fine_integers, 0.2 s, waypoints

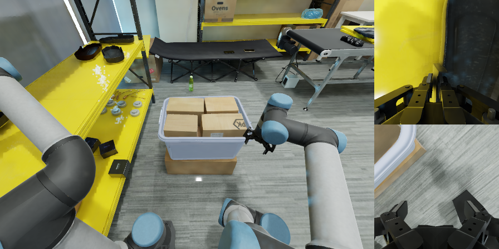R 331 -244 607, -1 2 -100, -65 -76 -1, 85. L 226 863 813, 1 23 -97, 0 97 23, 8. Camera -120 77 1240, 69 3 -72, 2 -100 -2
33127,-24370,60734,-29323,10817,221,8496,22593,86252,81329,62,31134,3564,828

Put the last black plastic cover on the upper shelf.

33126,-24368,60729,-29322,10817,223,8500,22435,86473,80677,-37,31137,3580,3624
